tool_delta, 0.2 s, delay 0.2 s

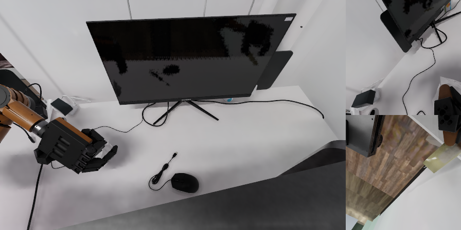R 631 665 102, 15 94 -31, -99 15 -3, 57, tips -93 -73 150, -108 -130 152, -84 -148 151, -37 -90 43, -19 -109 34. L -291 578 269, 11 71 69, 99 -2 -14, 81, tips -93 67 154, -125 152 154, -100 170 150, -37 91 42, -19 109 35. Base. Head -12 55. Camera 705, 0 82 58, 100 0 0

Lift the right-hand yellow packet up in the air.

R531495497478485513498r500500500l500500500 L500500500500500500499t500500500r500500500l500500500 B500500500 E501500
